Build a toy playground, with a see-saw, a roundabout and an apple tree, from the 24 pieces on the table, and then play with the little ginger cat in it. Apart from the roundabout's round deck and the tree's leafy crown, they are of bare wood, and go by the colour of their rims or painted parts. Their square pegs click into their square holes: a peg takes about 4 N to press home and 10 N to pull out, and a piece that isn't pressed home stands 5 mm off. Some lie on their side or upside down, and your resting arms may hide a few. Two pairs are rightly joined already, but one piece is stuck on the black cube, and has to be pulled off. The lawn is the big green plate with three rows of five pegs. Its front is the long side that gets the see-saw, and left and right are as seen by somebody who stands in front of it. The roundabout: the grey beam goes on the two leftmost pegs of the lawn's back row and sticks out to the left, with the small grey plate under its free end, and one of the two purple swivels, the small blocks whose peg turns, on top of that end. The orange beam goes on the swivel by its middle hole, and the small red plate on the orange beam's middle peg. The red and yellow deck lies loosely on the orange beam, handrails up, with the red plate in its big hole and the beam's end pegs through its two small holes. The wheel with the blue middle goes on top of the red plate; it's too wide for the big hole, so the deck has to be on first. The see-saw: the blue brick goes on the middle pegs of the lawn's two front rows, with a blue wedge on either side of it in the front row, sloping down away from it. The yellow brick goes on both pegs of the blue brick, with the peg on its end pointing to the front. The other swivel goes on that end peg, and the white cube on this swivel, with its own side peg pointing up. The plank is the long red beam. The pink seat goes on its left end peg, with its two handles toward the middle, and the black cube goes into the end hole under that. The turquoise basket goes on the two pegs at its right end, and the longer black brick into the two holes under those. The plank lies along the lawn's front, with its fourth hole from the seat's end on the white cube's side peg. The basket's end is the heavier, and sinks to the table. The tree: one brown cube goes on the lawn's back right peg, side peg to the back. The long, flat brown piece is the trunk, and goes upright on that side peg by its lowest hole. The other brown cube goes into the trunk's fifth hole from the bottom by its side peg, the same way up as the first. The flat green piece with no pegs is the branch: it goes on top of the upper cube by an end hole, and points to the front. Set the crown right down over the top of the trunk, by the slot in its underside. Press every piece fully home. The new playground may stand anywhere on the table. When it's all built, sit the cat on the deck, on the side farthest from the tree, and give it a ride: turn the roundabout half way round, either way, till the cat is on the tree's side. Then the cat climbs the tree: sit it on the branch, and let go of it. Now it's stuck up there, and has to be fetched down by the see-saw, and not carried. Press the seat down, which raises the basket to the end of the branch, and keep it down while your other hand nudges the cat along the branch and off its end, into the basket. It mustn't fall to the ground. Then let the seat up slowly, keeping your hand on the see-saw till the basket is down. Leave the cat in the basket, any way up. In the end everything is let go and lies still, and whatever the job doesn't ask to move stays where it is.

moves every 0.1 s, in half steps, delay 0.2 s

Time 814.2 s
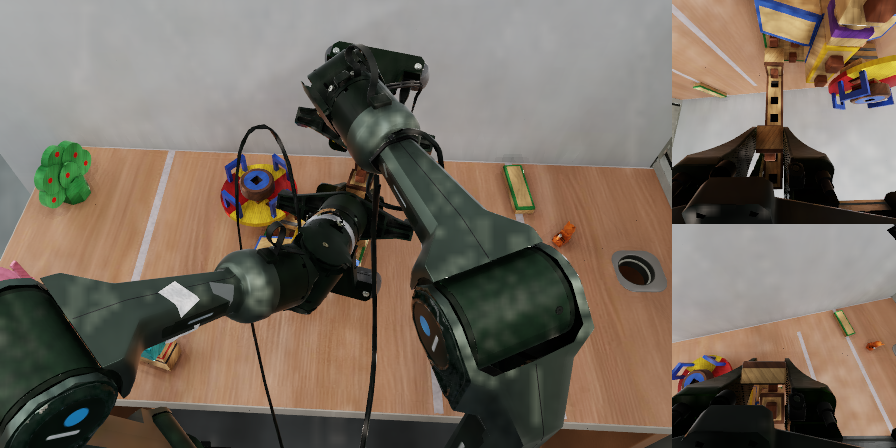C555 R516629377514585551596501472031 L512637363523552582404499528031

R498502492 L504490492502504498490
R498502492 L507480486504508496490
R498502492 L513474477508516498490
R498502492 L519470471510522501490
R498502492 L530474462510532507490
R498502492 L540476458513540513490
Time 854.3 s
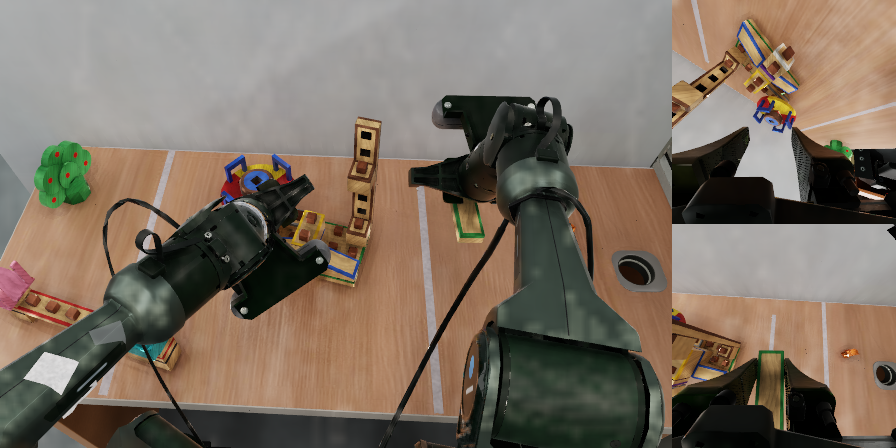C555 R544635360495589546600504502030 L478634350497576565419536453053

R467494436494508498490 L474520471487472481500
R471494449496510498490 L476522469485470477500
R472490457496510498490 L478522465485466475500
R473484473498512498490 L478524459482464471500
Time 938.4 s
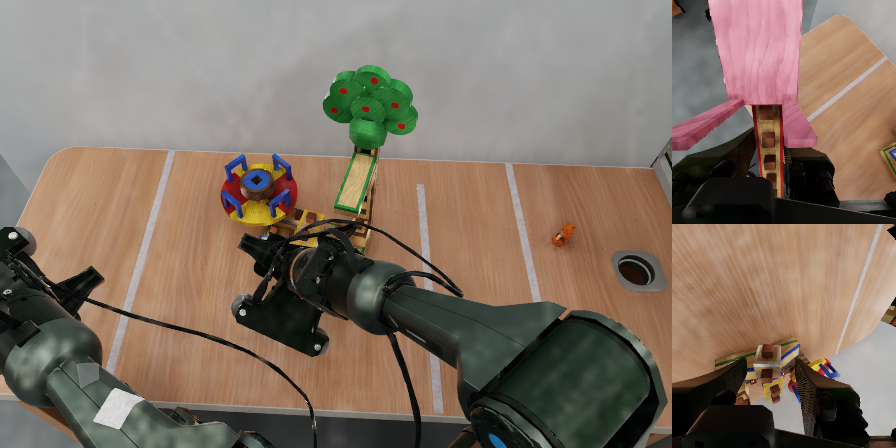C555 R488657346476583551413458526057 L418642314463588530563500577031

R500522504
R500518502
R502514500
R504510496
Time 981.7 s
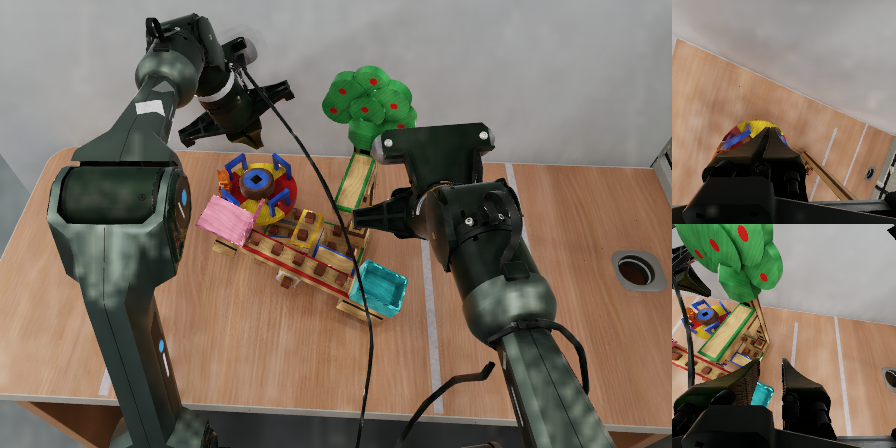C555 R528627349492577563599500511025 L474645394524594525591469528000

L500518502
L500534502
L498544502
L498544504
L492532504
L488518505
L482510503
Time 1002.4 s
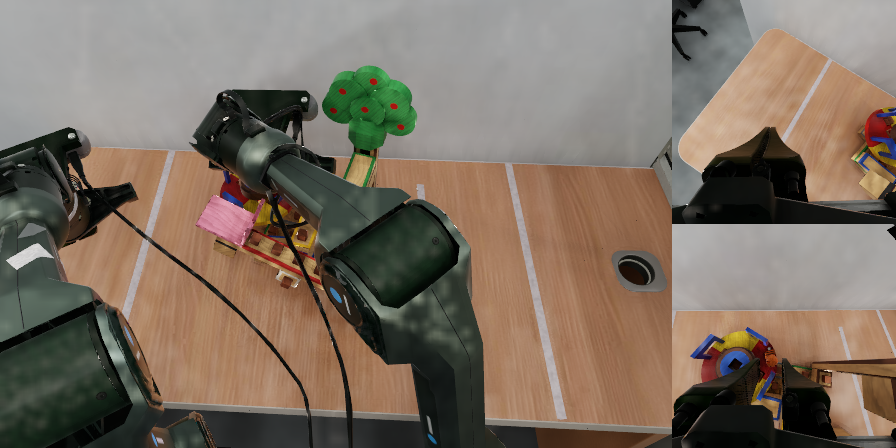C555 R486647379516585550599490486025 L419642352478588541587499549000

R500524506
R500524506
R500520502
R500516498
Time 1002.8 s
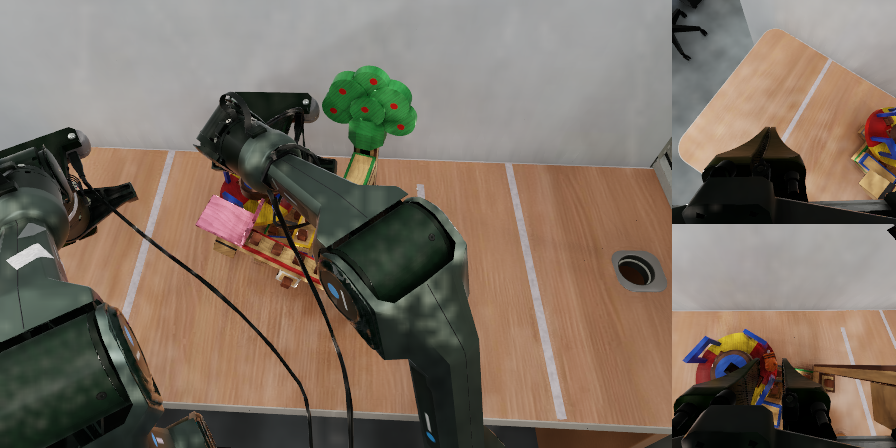C555 R487648380516585550599490486025 L419642352478588541587499549000

R500514498498498500475
R500514498498498498475
R500512498498498498485
R498510498498498500485
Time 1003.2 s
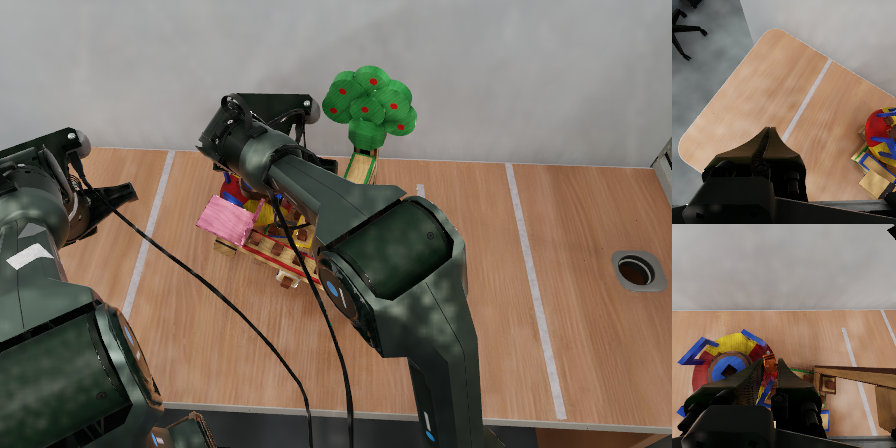C555 R487649381516585550599490486016 L419642352478588541587499549000

R498510496498498500485
R498508496
R498506496
R498506496
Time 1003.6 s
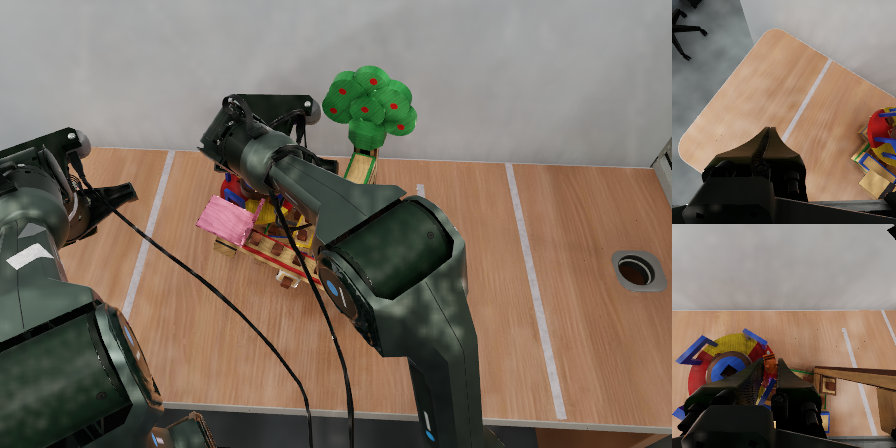C555 R487650381516585550599490487016 L419642352478588541587499549000

R498506496
R498506496
R498504498
R498504498
R498504498
R498504498
R500504498
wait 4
R498484498
R498468498
R490460499502498502490
R482454501506498504490
R478448503510496505490
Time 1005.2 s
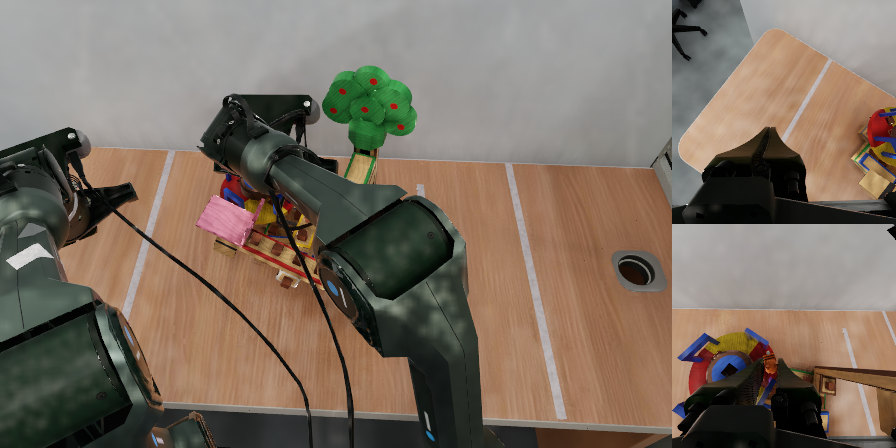C555 R487649380515586548599490488016 L419642352478588541587499549000

R476442507512496507490
R476436509514496507490
R477430511516496507490
R476426509517494509490
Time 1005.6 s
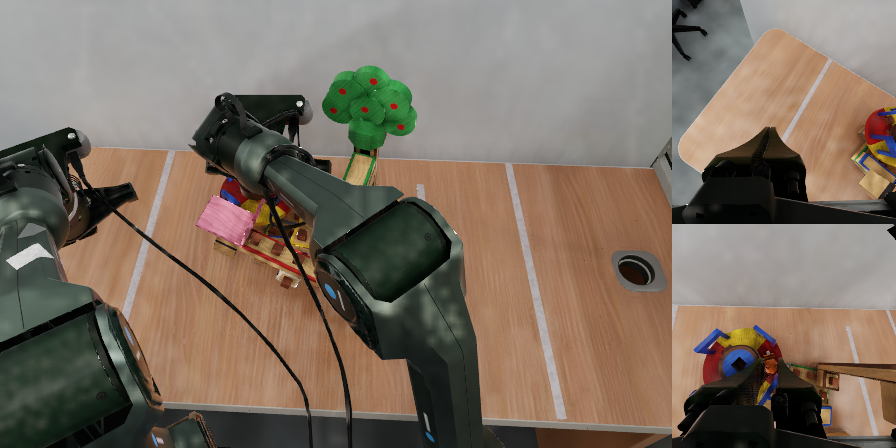C555 R483648379513586549599491490016 L419642352478588541587499549000

R472420509519494511490
R466414510521492511490
R462410510521492513490
R464408508521490513490
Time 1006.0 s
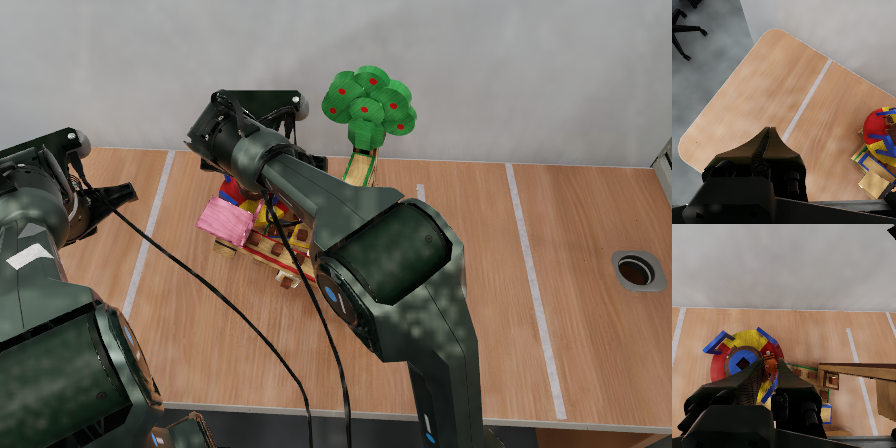C555 R482645379512586550599492491016 L419642352478588541587499549000

R470408508521488513490
R476406505521488513490
R484410503519490513490
R496414504517492511490
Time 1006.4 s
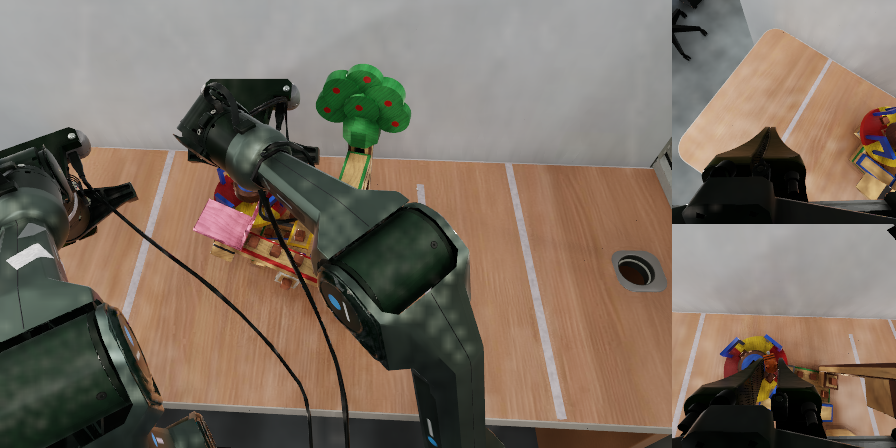C555 R478639379506584554600496496015 L419642352478588541587499549000

R502416504517492509490
R504416504516492507490
R508418504516492507490
R512420501516492507490
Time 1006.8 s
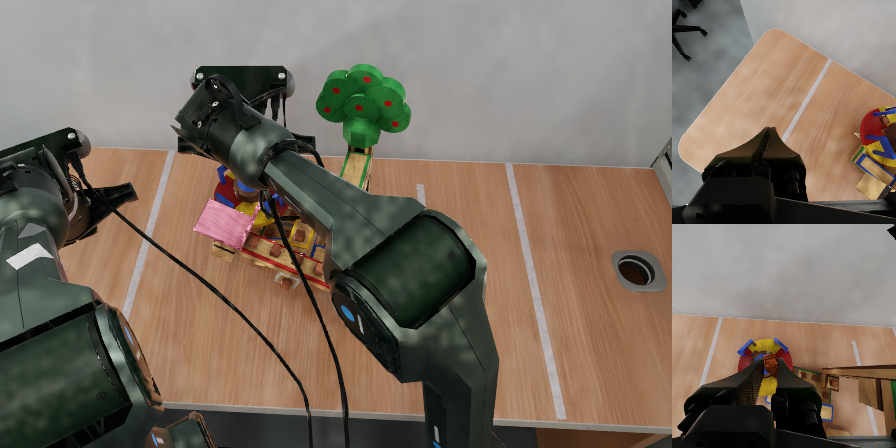C555 R477632378500582557600499501015 L419642352478588541587499549000

R514420501516492507490
R518424501516494505490
R520428499514494505490
R520428499514494505490
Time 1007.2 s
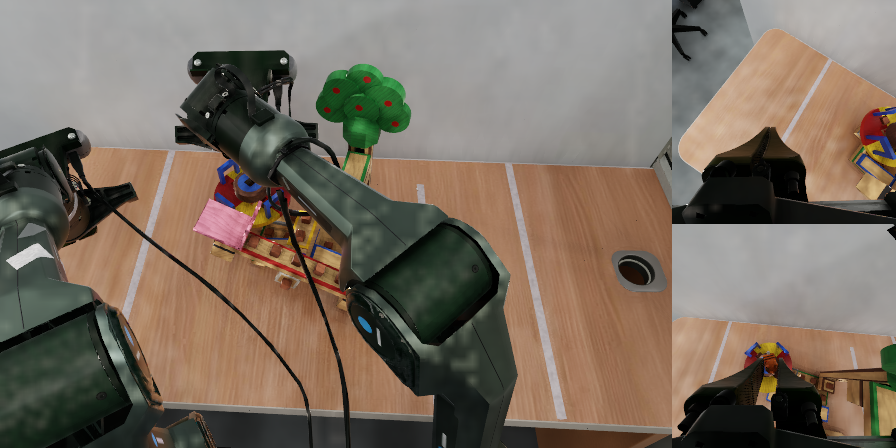C555 R478626377496580560600501505015 L419642352478588541587499549000

R522428497514492503490
R524428497514492503490
R526428497514492503490
R530428494514492503490
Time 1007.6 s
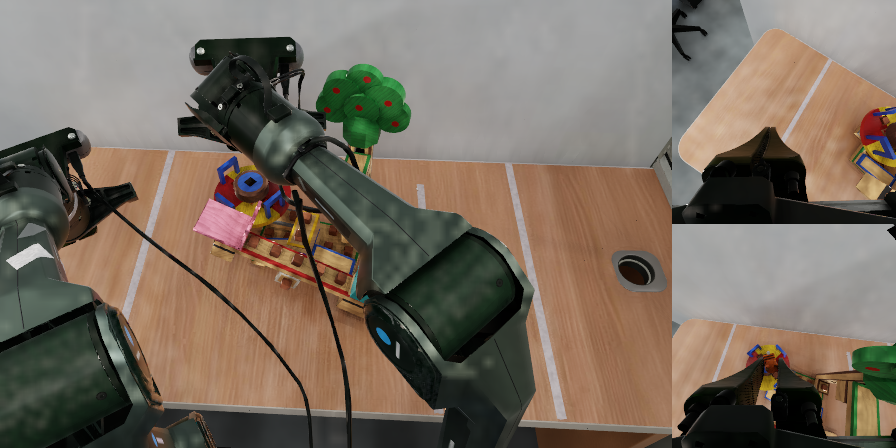C555 R480620376492578562599502510015 L419642352478588541587499549000

R534426494516492503490
R542424490516488501490
R547420488516486499490
R559418481516482497490
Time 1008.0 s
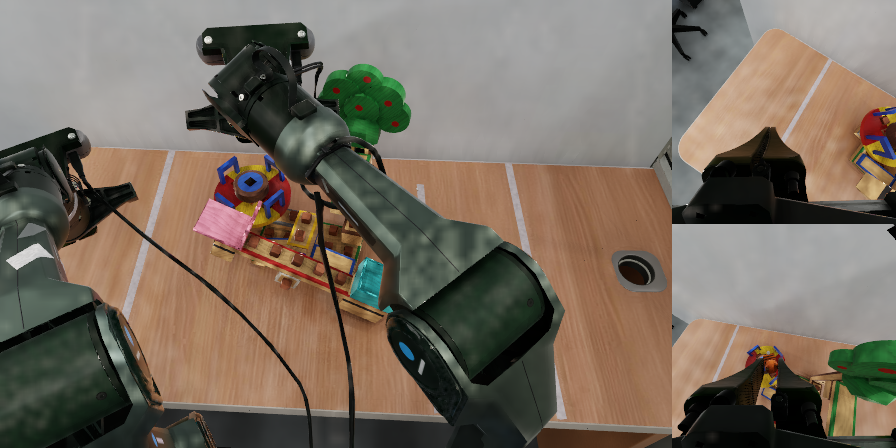C555 R483615374488576564599502515015 L419642352478588541587499549000

R569416474516480495490
R574424468514478493490
R574430466514478491490
R574446460511474487490
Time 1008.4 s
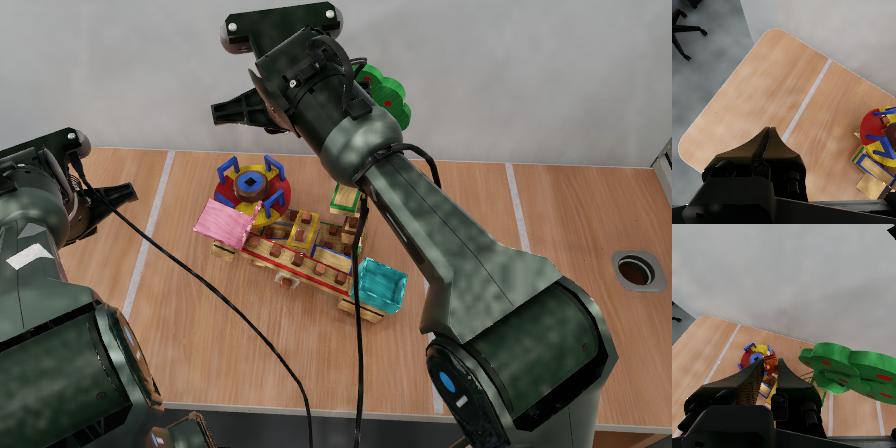C555 R492606371483574565596499526015 L419642352478588541587499549000

R574458456507474484490
R575472446505468482490
R575482440505464480490
R554482453505474486490
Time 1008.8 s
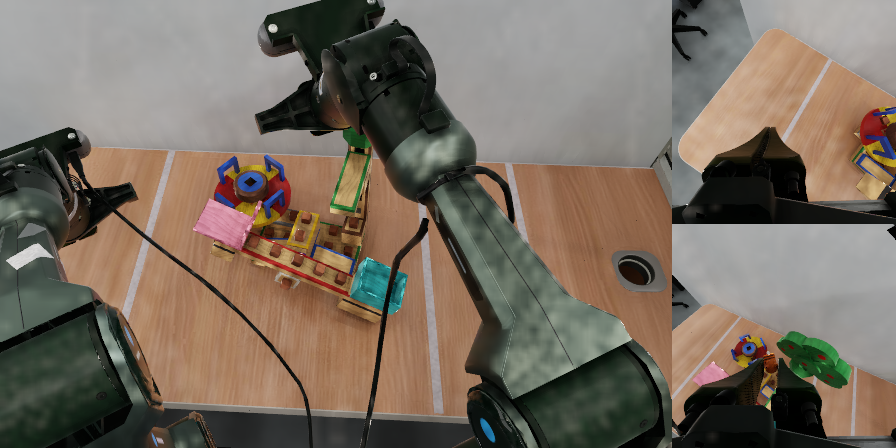C555 R504603365478575563591492541015 L419642352478588541587499549000

R538484460505476488490
R532488462505478490490
R526500465501476490490
R514510469497476490490
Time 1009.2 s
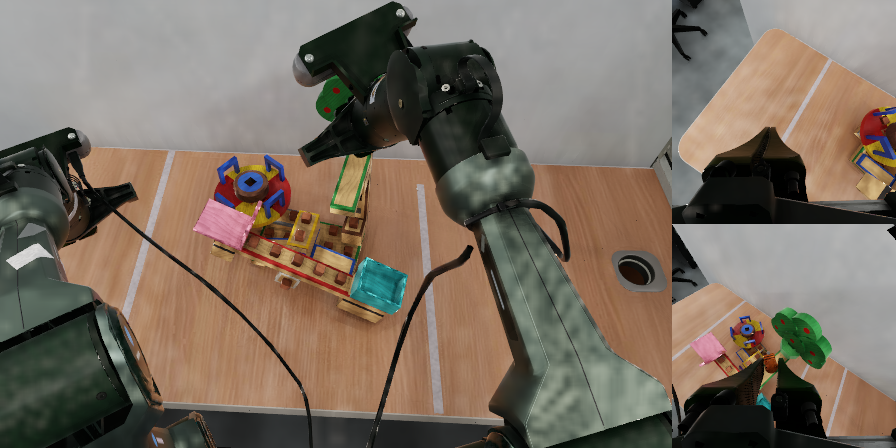C555 R511605359474577558583487554015 L419642352478588541587499549000

R503520478494480492490
R499522484494484492490
R497520488494488494490
R498516494494490496490
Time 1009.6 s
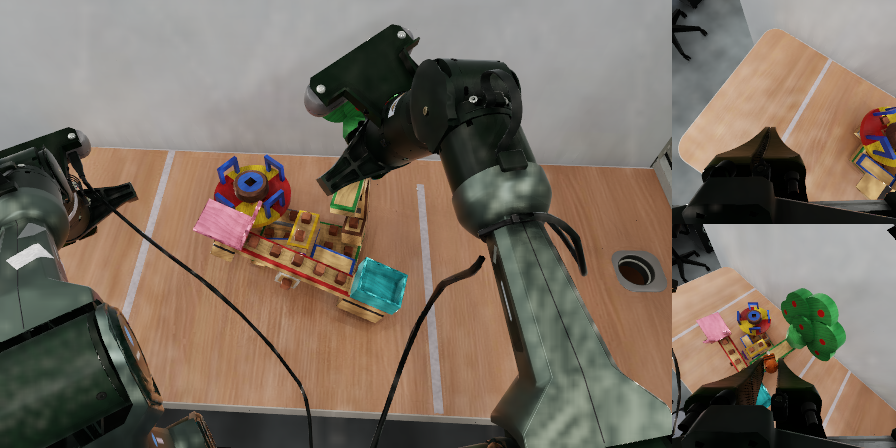C555 R511610355470581550575487565015 L419642352478588541587499549000

R500508496496492496490
R500504496498494498490
R500500496498496498490
R500500496498496498490
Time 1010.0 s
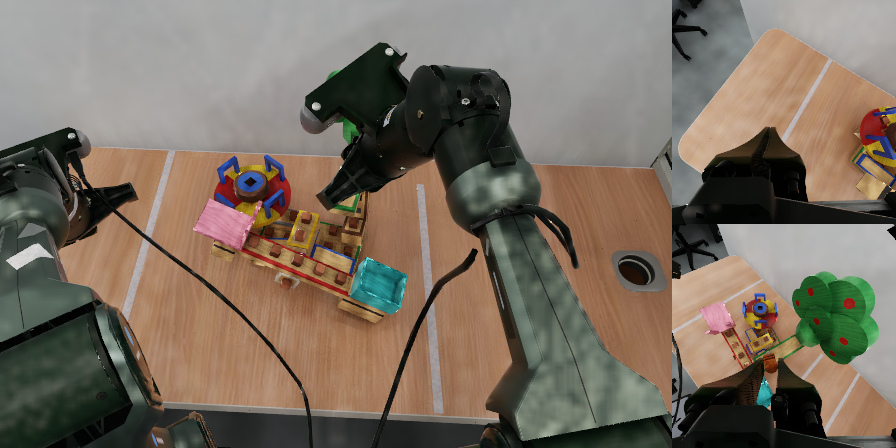C555 R510615354469584544571490569015 L419642352478588541587499549000

R500500496498496498490
R498500496498496496490
R500496496
R502490496
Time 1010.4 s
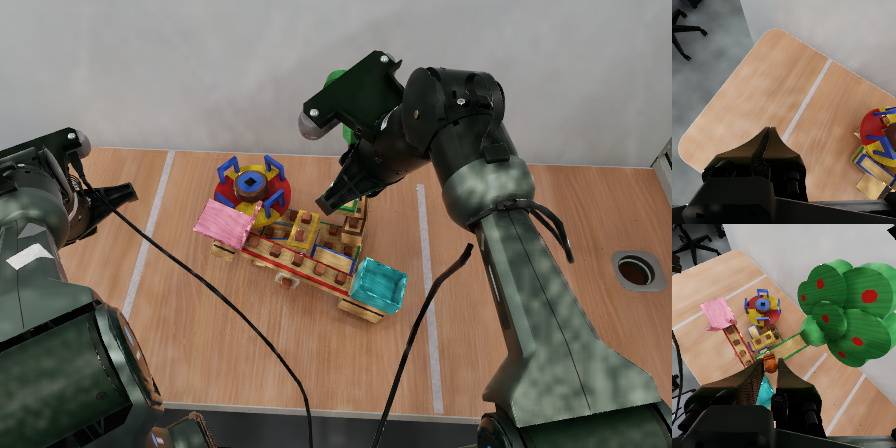C555 R510618354469586541570492571015 L419642352478588541587499549000

R504486498
R504486498
R504484498
R504484498
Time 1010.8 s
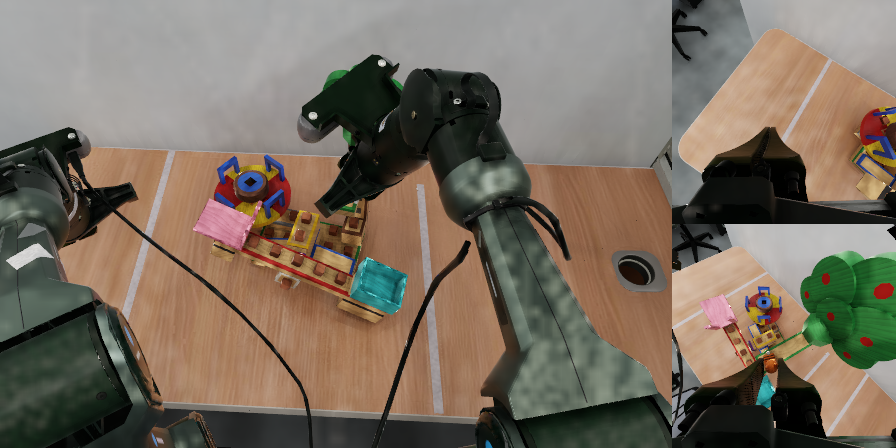C555 R509619354469586540570492571015 L419642352478588541587499549000

R504484498
R504484500
R504486502
R502488502
R502492502
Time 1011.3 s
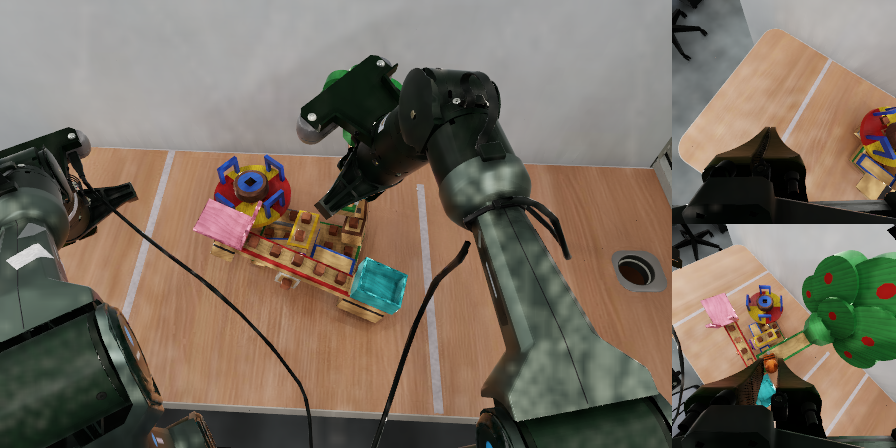C555 R510618353469586540569492571015 L419642352478588541587499549000

R500496500
hold
hold
hold
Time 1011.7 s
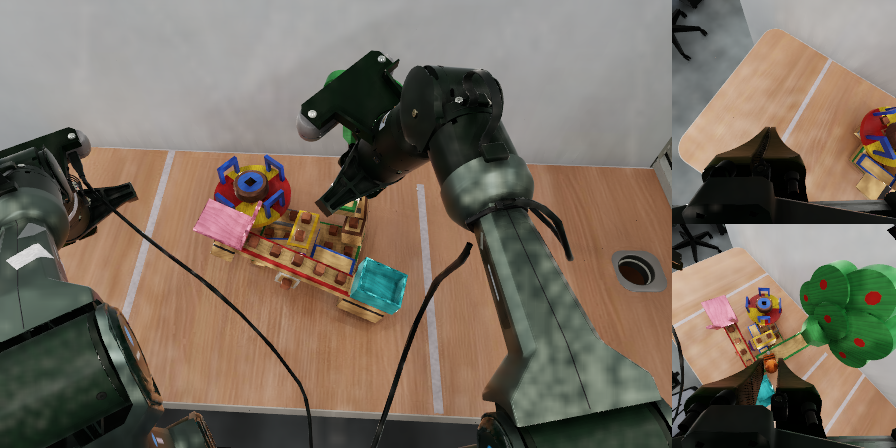C555 R510617354469586541569491571015 L419642352478588541587499549000

hold
R498504502500496500490
R494508504502492500490
R496514504502492500490
R494520504502494500490
R494522502
R496522502
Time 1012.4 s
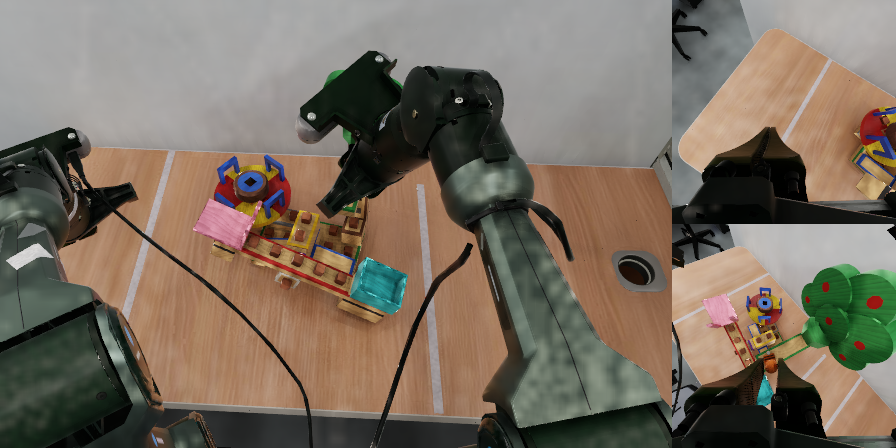C555 R509617354469586541567489574015 L419642352478588541587499549000

R496516502
R496510502
R496510500
R496510500
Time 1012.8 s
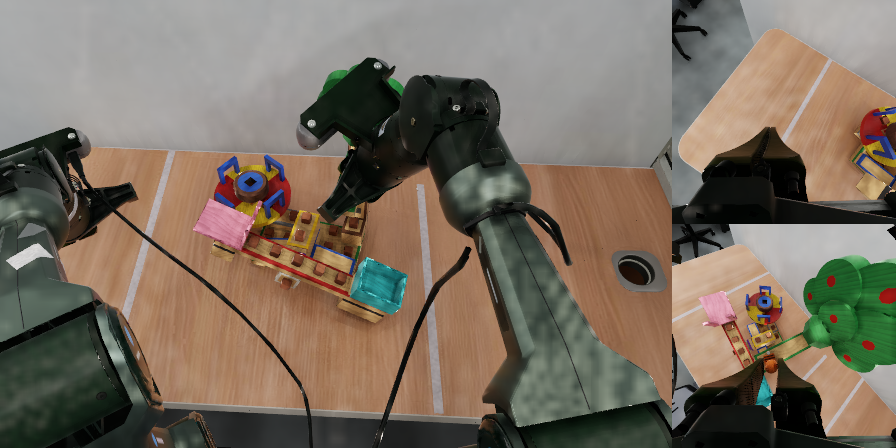C555 R509619354469585542567488573015 L419642352478588541587499549000

R496510500
R496510500
R498510500
R498508498
R500506498
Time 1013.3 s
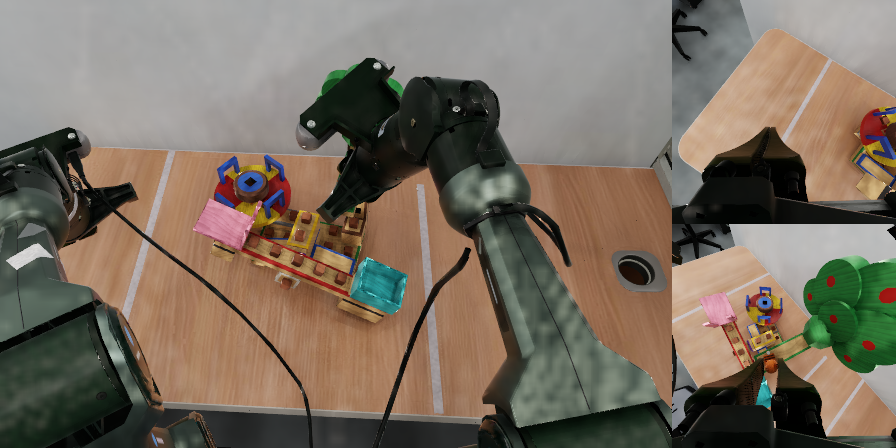C555 R509619354468585542567488574015 L419642352478588541587499549000

R500504500
R500504500
R500504500
R500504500
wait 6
R498500500
R496498500
R496500500
R496504502
R498504502
R498504502
R498504502
R498504502
R498504502
R498504502
hold
hold
hold
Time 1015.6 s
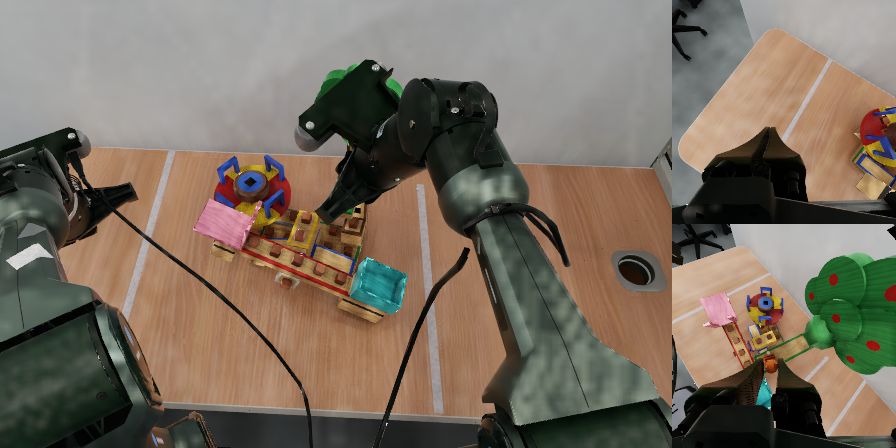C555 R508620354468585542567489574015 L419642352478588541587499549000

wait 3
R500502500500500500524 L508482506500502498500
R502502500500500500524 L517462509502504496500
R502500500500500500518 L535446514504506494500
R500484500 L553438517506510494500
R506466496506500502500 L573444518507514490500
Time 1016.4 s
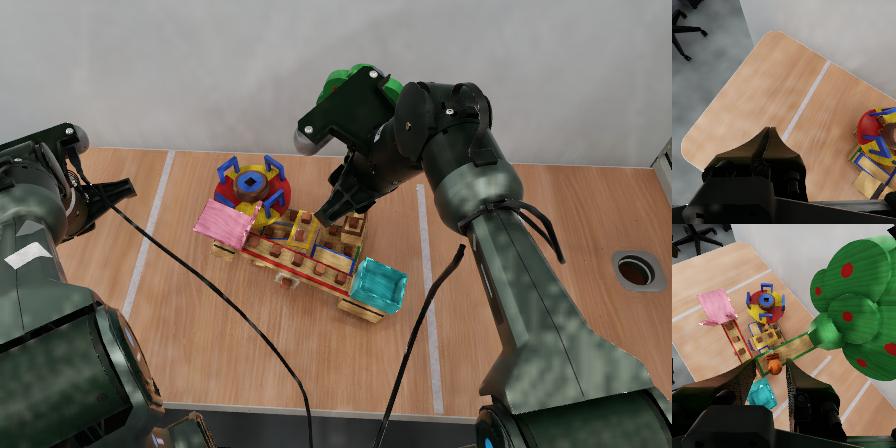C555 R508623354468587539567491574037 L420638352478588542588499548000

R511454489506500500500 L583450518507514488500
R513448483 L579460516507512486500
R513456483506498502540 L583466512507514486500
R511468487504498502540 L587470507507516484500
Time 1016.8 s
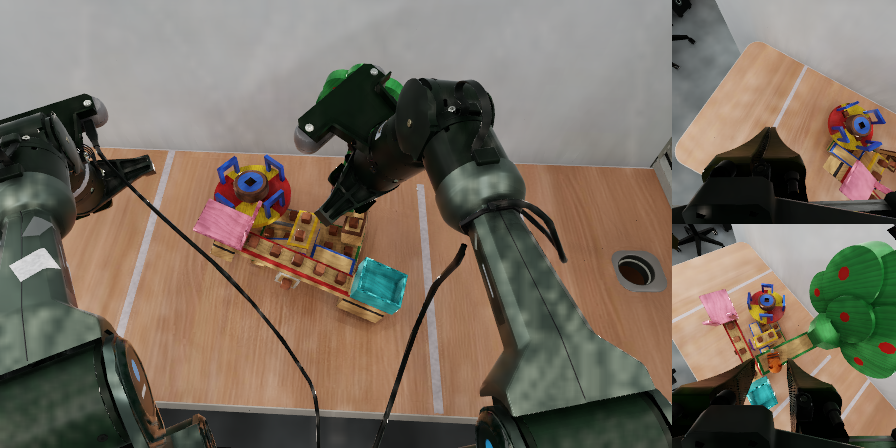C555 R509619353468586540566490574037 L431630355485587547591494541000

R507474490504498502529 L589472507507516484500
R501480490506494504510 L592476503507518482500
R497484488508490506500 L596482499507518482500
R497488488508488506500 L592486495505518484500
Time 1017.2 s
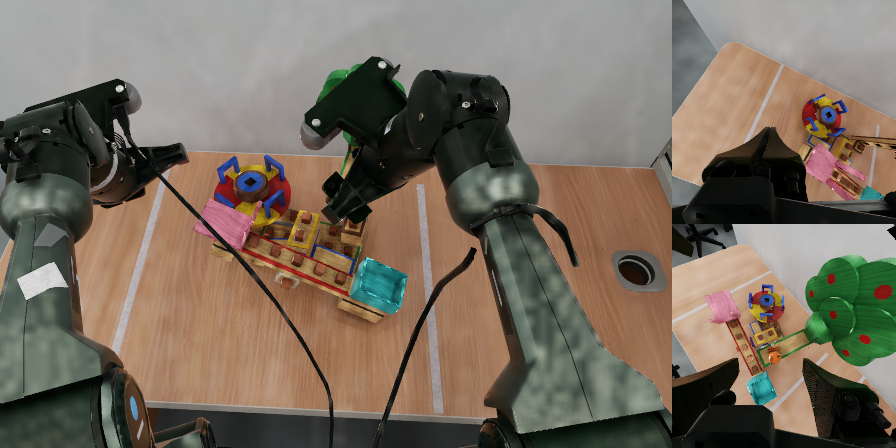C555 R510617352468586540566490575079 L444626357495586551594486532000

R495496486508482508500 L586496492503518484500
R495500486511480509500 L574504490503516484500
R493500486511478511500 L564508491503514486500
R491498484513478511500 L552512493503512488500
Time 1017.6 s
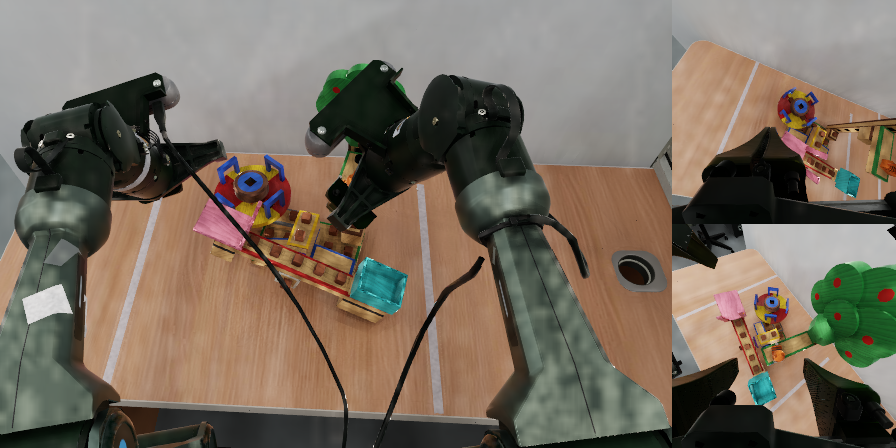C555 R510618350462584539560490580079 L457624356507584554595478522000

R491496484511480509500 L542512498503510490500
R493496486511482509500 L532512498504508492500
R495494490508486508500 L524508501504506494500
R495494490506490506500 L516508501502504496500
